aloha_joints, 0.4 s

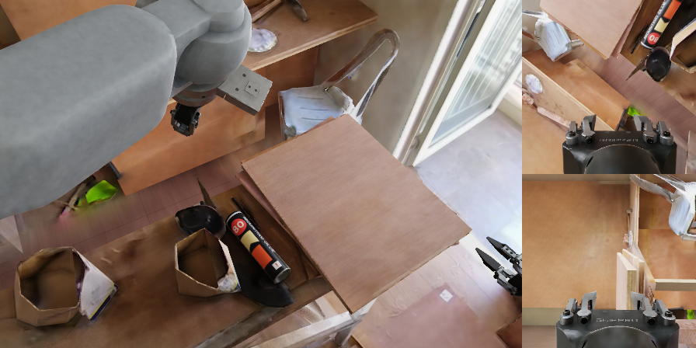R joints -160 -2 60 84 154 -17 -69, 421 -469 78, 89 46 1, 1 0 -100, 52. L joints 94 70 -72 -88 -37 18 65, 577 134 404, 53 10 -84, -75 52 -41, 60. Camera 88 78 869, 60 -7 -80, -11 -99 0
[1.648, 1.223, -1.255, -1.544, -0.653, 0.310, 1.137, 0.59, -2.797, -0.033, 1.055, 1.462, 2.680, -0.292, -1.205, 0.51]

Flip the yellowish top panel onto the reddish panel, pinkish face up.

done
